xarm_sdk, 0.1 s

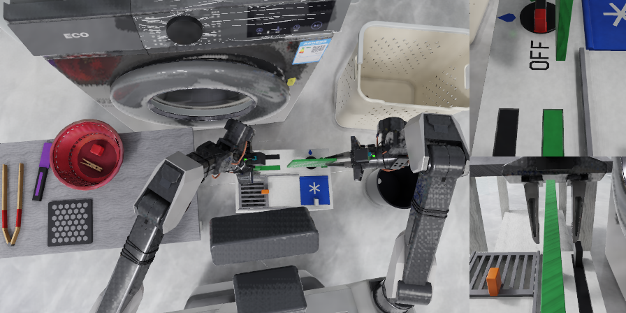R 317 -261 404, 10 86 -50, 99 -11 1, 5. L 343 -59 352, -4 -50 -86, -99 10 -1, 35. Camera 196 25 1400, 17 -2 -99, -14 -99 0
right.set_servo_cartesian([316.6, -261.3, 403.6, 179.3, -59.9, 84.2])
right.set_gripper_position(52)
left.set_servo_cartesian([342.8, -59.2, 351.9, -179.4, -30.4, -96.3])
left.set_gripper_position(333)

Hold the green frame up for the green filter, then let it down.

right.set_gripper_position(0)
left.set_servo_cartesian([341.8, -60.6, 326.0, -179.7, -30.1, -96.2])
left.set_gripper_position(323)
